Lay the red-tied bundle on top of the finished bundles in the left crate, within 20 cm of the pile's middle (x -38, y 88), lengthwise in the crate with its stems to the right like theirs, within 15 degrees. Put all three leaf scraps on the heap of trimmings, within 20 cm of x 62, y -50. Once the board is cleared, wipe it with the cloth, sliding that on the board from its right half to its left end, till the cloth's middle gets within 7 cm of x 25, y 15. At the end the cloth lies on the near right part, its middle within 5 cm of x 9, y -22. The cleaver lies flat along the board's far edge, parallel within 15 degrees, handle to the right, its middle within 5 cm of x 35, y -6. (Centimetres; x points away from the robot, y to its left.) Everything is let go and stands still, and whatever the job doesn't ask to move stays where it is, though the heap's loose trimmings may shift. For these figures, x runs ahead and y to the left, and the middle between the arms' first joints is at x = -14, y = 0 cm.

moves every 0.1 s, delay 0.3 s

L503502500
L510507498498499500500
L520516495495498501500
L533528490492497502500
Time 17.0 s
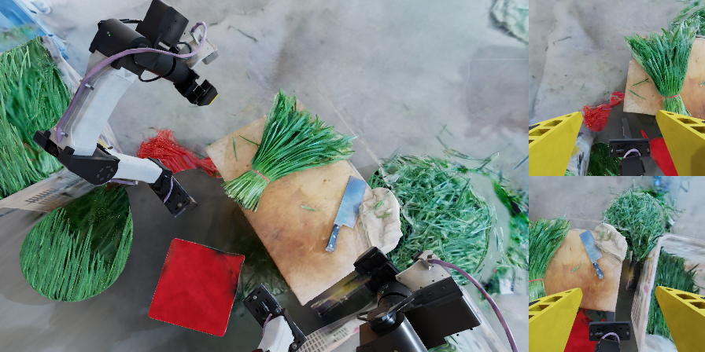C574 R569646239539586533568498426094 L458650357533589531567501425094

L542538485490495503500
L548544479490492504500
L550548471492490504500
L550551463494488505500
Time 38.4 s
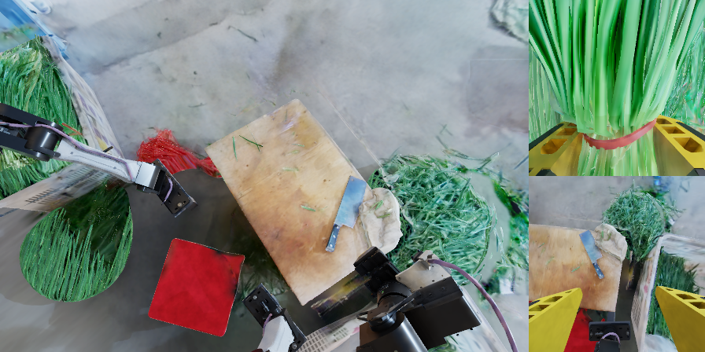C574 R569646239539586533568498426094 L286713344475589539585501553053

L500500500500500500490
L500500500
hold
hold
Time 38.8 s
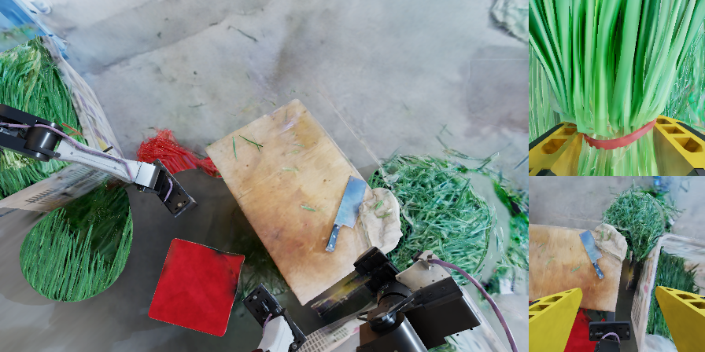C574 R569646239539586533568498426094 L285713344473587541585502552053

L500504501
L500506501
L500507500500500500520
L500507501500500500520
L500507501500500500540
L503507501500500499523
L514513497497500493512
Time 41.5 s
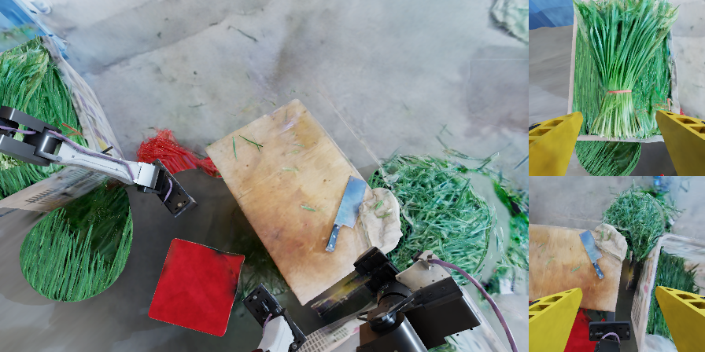C574 R569646239539586533568498426094 L288676336469585544585505552093

hold
L498498500
L498498500
L498498501
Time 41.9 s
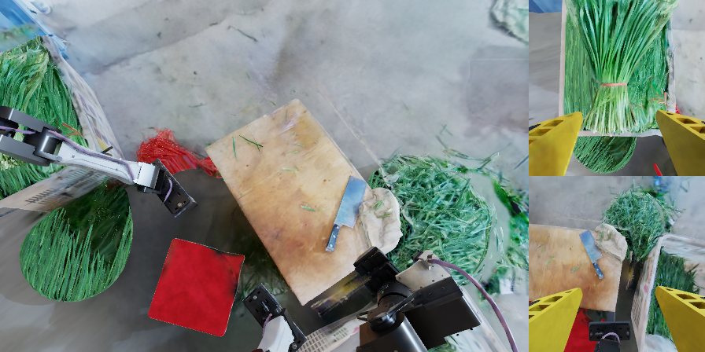C574 R569646239539586533568498426094 L291680335474587541585501552093

L499498501
L499498501
L498498500
L498498500
L499498501
L499498501
L499498501
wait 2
L501499502
L503499509500502500500
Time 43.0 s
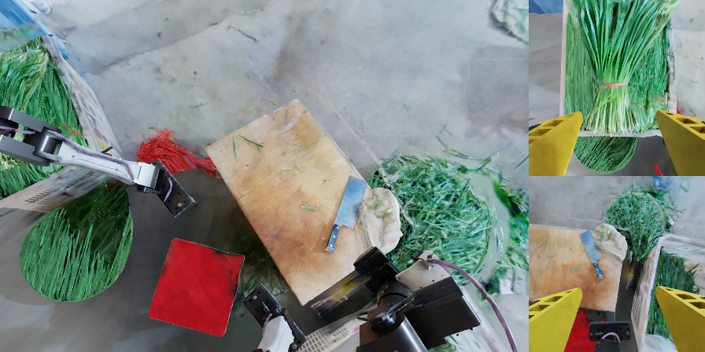C574 R569646239539586533568498426094 L290680335473587541585502552093

L506500520499504499500
L512501534499508499500
L518503548499511498500
L525508558498513497500
L531510564497514496500
L538512570496515496500
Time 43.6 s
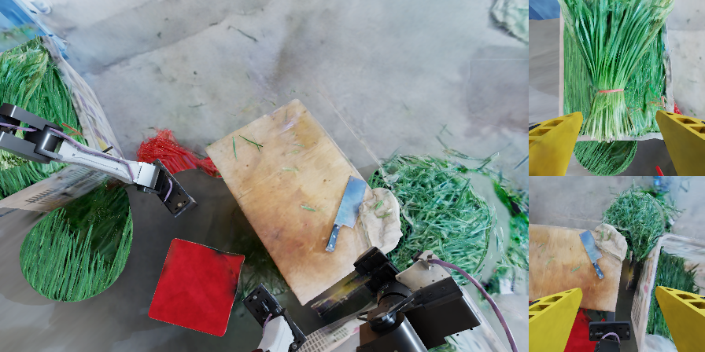C574 R569646239539586533568498426094 L292679341474587542588503548093

L546514574496517496500
L555516578495519496500
L564518579494520495500
L575520579493521495500
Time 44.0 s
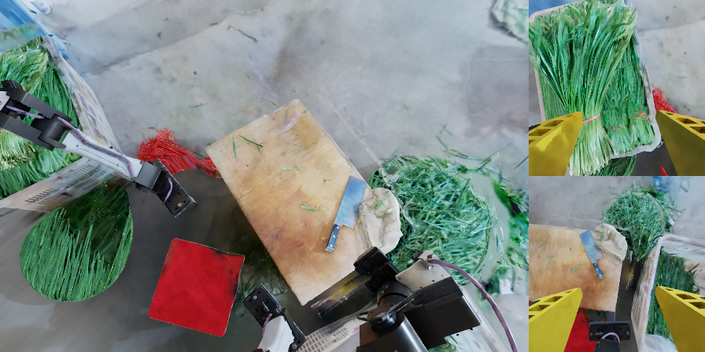C574 R569646239539586533568498426094 L302679364482587545595503532093

L585522577492522495500
L594524574492523496500
L604526568491524497500
L612527560490525497500
